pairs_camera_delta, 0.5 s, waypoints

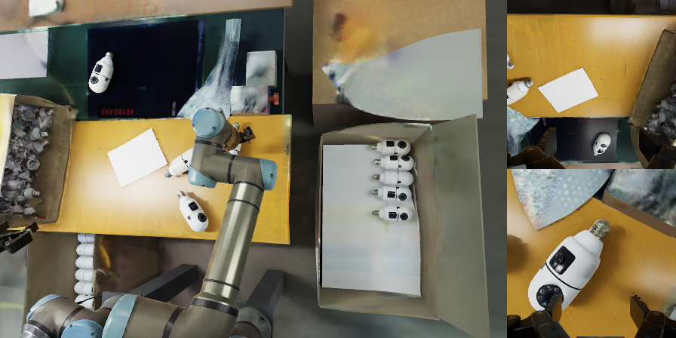R -50 -78 1125, 21 11 97, 90 -42 -15, 76. L -628 150 912, 18 -40 90, -98 0 20, 88. Camera 1192, -19 -6 -98

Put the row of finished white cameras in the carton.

R: position x=-43 y=-6 z=+16 rotation rx=+5.2 ry=+2.6 rz=+37.2 grip=-1 | L: grip=+1
